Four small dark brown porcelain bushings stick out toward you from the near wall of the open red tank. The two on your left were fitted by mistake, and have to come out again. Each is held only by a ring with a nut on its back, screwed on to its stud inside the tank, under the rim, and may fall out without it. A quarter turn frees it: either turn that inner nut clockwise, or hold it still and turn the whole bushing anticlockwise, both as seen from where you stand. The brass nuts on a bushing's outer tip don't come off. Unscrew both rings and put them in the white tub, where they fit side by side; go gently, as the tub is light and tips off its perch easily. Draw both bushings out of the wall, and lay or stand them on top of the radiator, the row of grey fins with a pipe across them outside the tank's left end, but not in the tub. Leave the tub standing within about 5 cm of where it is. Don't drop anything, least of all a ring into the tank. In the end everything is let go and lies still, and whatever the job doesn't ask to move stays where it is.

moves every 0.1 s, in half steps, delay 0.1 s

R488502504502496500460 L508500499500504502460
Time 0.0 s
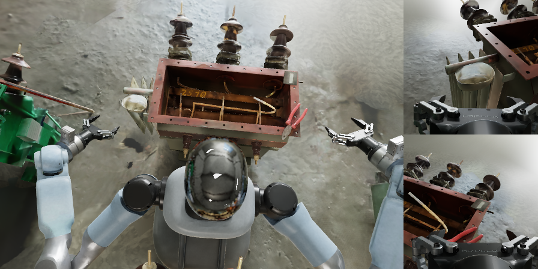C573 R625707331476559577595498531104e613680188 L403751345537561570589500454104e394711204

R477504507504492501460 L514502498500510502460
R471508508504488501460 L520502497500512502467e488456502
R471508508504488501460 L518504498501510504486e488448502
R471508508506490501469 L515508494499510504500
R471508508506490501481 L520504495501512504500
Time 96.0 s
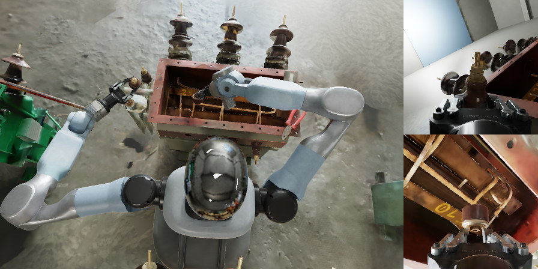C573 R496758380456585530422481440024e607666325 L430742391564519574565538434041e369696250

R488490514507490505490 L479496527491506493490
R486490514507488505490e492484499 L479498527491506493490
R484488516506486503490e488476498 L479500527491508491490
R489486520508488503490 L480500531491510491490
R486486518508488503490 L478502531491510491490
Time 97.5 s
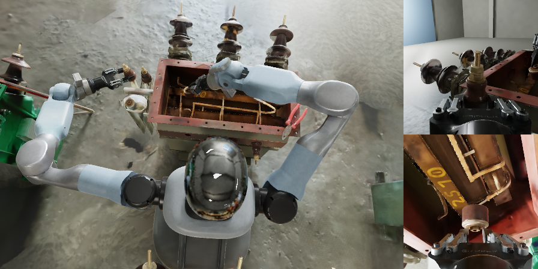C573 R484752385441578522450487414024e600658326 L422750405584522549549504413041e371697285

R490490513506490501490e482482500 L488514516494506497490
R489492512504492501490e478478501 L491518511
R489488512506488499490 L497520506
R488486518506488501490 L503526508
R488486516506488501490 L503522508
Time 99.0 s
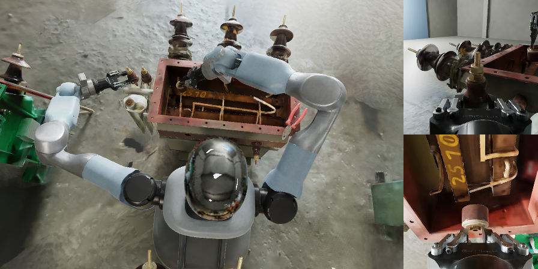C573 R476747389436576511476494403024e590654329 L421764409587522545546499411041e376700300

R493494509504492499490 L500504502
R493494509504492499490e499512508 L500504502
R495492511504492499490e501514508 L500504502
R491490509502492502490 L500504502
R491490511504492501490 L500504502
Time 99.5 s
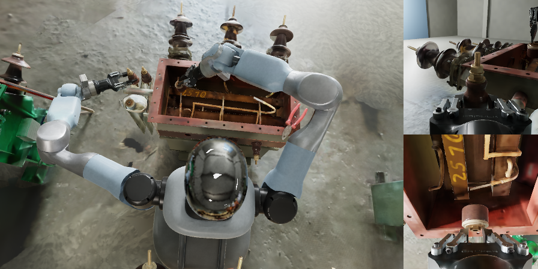C573 R474747389436576508483496402024e589656330 L421767409587522545546499411041e377701301

R491492509504492501490 L500504502e506496513
R491492507502492502490 L500502502e506494513
R491492509502492500490 L500502502
R491492509504492499490 L499498504
R495492509504496499490e505516507
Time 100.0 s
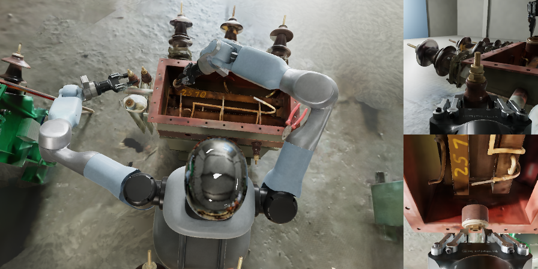C573 R472745390435576505490497401024e586656331 L421769409587522545546499411041e377701303

R499494508e511518505
R499494504 L500496502
R501496506 L500496502
R501498506
R501498504
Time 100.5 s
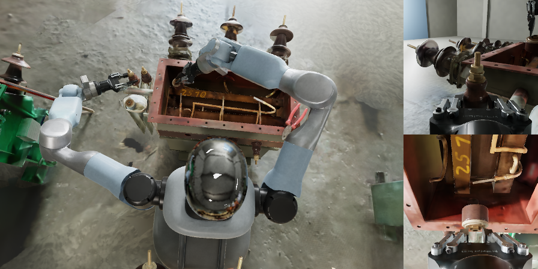C573 R472745390435576505491498400024e587658332 L421769409587522545546500411041e378701303

R501498504
hold
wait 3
L500504500498500502490
L500508502
L503508504499500504490
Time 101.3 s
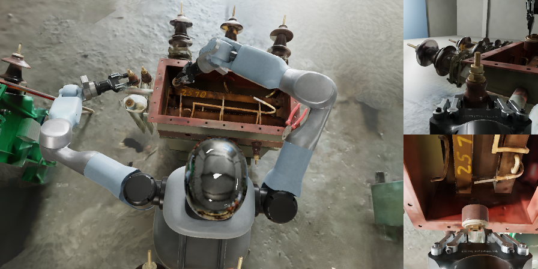C573 R472745391435576505491499400024e587658332 L421769409587522545546499411041e378701304

L503508506499500506490
L503508504497500506490
L503504504
L504504501
L502506502
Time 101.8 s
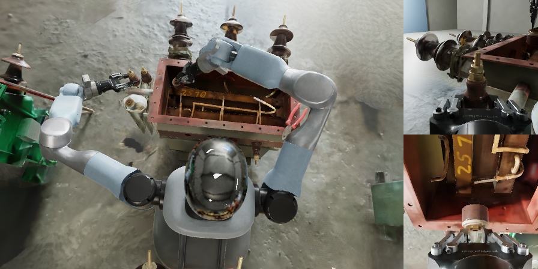C573 R472745391435576505491499400024e587658332 L421772410586527544546500411041e378700304

L500510500
L498510500
L500506500
L500506500
L500506500
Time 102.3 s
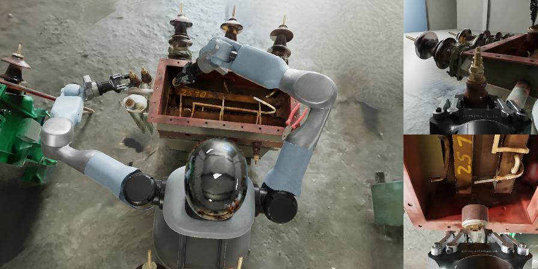C573 R472745391435576505491499400024e587658332 L422774410586527544546500411041e379701305

L500506500
hold
hold
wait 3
L500498502500500500521
L500498502500500502521
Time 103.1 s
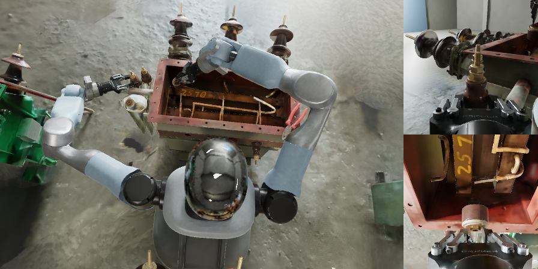C573 R472745391435576505491499400024e587658332 L422775410586527544546500411041e379702305

L498488500500500502519
L495482495498500500507
L491482493
L493480493
L495478493
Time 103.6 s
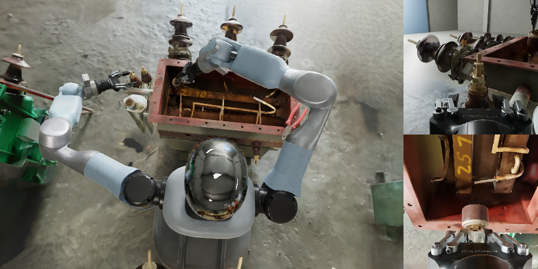C573 R472745391435576505491499400024e587658332 L421770411585526545546500411060e378700304

L493474493
L493476493
L495474493
L497476494499502504500
L499474496499504508500
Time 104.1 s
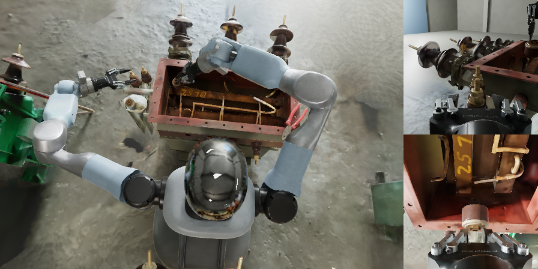C573 R472745391435576505491499400024e587658332 L420763410586527544546500411060e376697300

L502472498497506510500
L500472498497504508500
L500472498497504508500
L499476496497504510500
L500478498499504508500
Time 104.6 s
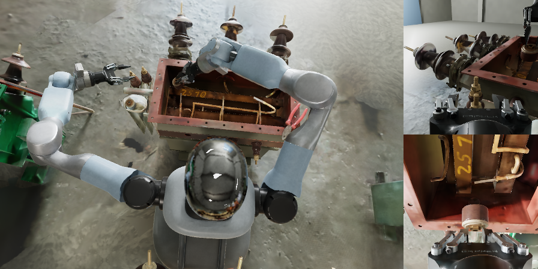C573 R472745391435576505491499400024e587658332 L420756410585534540542502409060e375693298

L505480495499504506500
L509482491497506508500
L513478492497506510500
L513476492497506510500
L513476492497506508500
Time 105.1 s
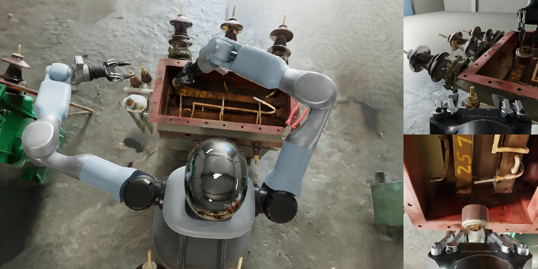C573 R472745391435576505491499400024e587658332 L423750409584541536538503407060e375690297

L511478492497506508500
L507486495499504506500
L513488492499504508500
L519490489497504510500
L523482491497506508500
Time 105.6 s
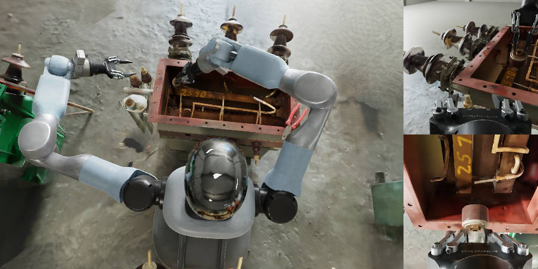C573 R472745391435576505491499400024e587658332 L426745407582547532534504406060e375687296

L521484489497506508500
L521486491497506510500
L523484491499506510500
L517490492499506508500
L519492491499506508500
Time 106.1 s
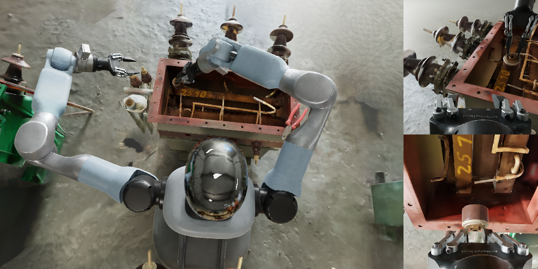C573 R472745391435576505491499400024e587658332 L431740405580553527529505404060e375684296

L523494491497506510500
L529490490497506510500
L527490488499506510500
L525492489499506510500
L525492491497506510500
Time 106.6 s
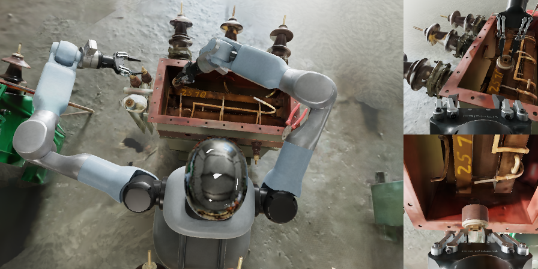C573 R472745391435576505491499400024e587658332 L436737403577560522524506403060e375682296

L523492491497506510500
L523494491499506510500
L525498489499506510500
L529498488497506510500
L527496488497506510500
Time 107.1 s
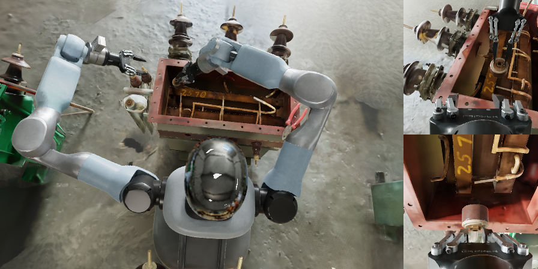C573 R472745391435576505491499400024e587658332 L443735401573566518518506402060e377679298

L527498488498506512500
L525498489498506512500e512472511
L523498491499506510500e511472509
L521500491499504510500
L523504489498504512500
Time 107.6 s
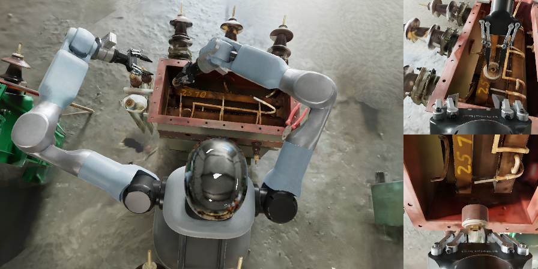C573 R472745391435576505491499400024e587658332 L449733399568572513513506401060e379674300

L527504488498506512500
L527502488498506512500
L525504489498506512500
L525502491498506512500
L515504492497504510500
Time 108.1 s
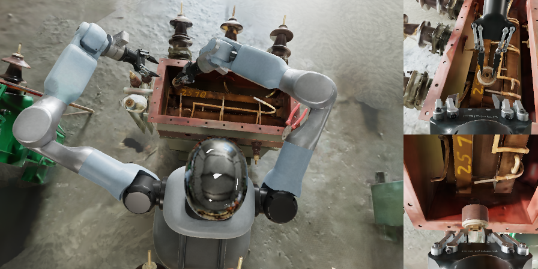C573 R472745391435576505491499400024e587658332 L456733396562578509507506400060e382669303

L515506492497506510500
L519510491498506512500
L525510491498506514500
L525510489498506514500e526466517
L523510489498506514500e529464518
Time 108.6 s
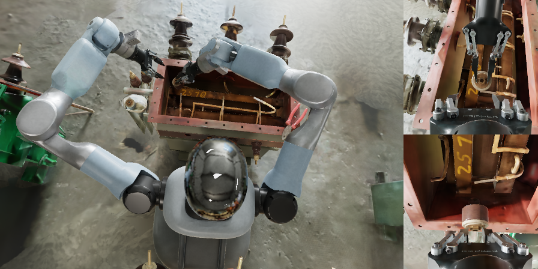C573 R472745391435576505491499400024e587658332 L462733394555584504502504400060e387665308

L517508492498506512500
L515512494498506512500
L515518494496506517500
L517520492496506519500
L519520491498506516500
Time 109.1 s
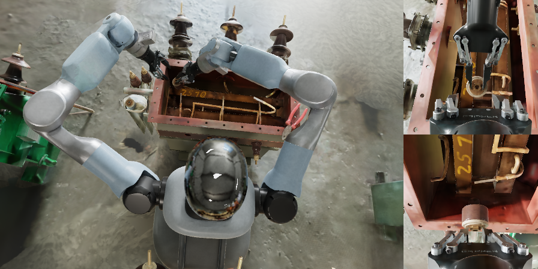C573 R472745391435576505491499400024e587658332 L468735392545589499495502400060e393658312

L513518492498506514500
L510522497499504508500e526478513
L504526499e517486506
L498526500
L502522498
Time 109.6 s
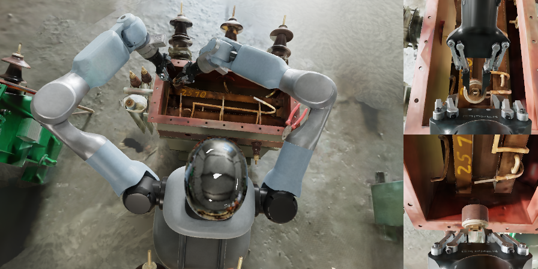C573 R472745391435576505491499400024e587658332 L471739391539592497492500400060e399654316

L504522497
L502522498
L502520498
L500516498
L500516498
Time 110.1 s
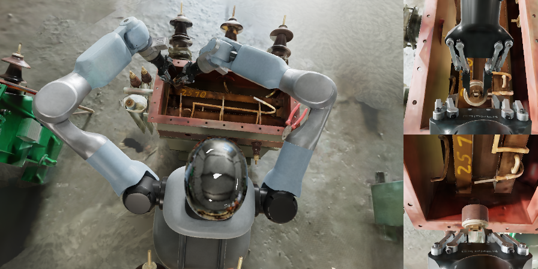C573 R472745391435576505491499400024e587658332 L473742391539592497492501400060e399654317

L500516498e508494503
L502516498e508492503
L498514498
L498512500
L500514498
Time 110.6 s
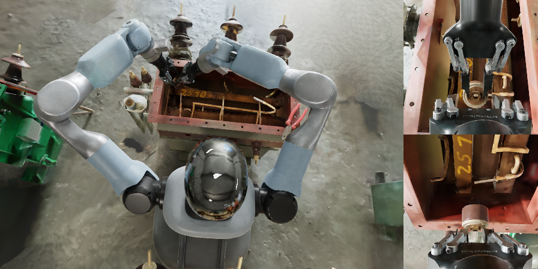C573 R472745391435576505491499400024e587658332 L474745391539592497492500400060e400654317

L500516498
L500518498
L498514498
L500514498
L500514498
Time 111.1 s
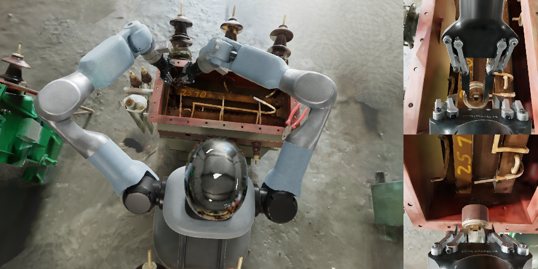C573 R472745391435576505491499400024e587658332 L474747391539592497492501400060e400654318

L500516498
L498512498
L498510498
L498508498
L498506498
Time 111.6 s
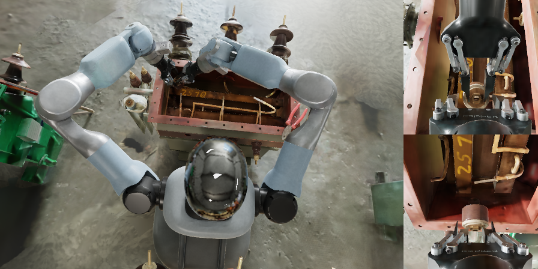C573 R472745391435576505491499400024e587658332 L475748391539592497492500400060e401655318

L496506499
L496506499
L496506499
L498504500
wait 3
L498502500500500500460
L498504500498500500460
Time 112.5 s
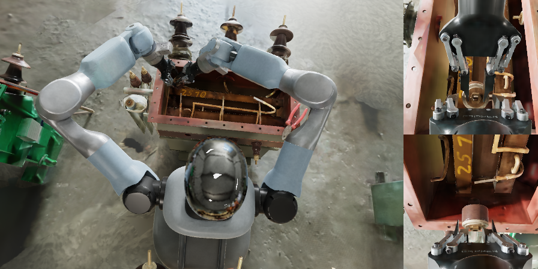C573 R472745391435576505491499400024e587658332 L475749391538592497492500400056e401655319

L500504500498498500460
L500502500500498500460
L498502500500500500460
L498500500500500500460
hold
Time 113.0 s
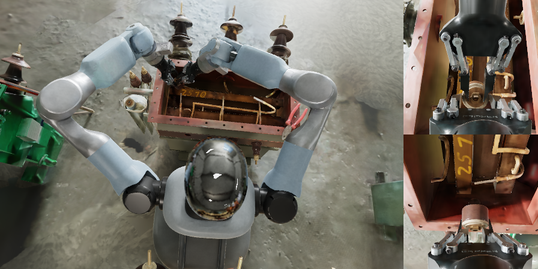C573 R472745391435576505491499400024e587658332 L475749391538592497492500400049e401655319

R500496498500498502514
R500496498500498502509
R508488499500500500508 L496500501
R516486500 L498498500
R520478499 L494498501
R520480497e521498491 L490498501
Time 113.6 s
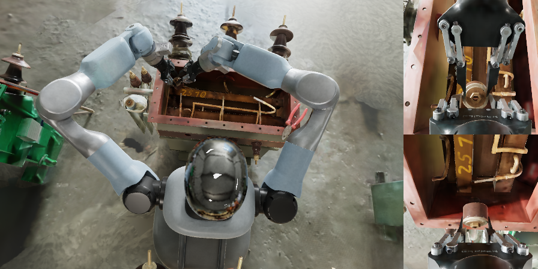C573 R473742391435576505491499400032e588657331 L474749391538593497492500400049e401655319

R522480497e521498491 L488498502
R520480495 L486496504
R518484498 L480496501500500502490
R516484498 L473494498501500504490
R516486498 L473492494503502504490
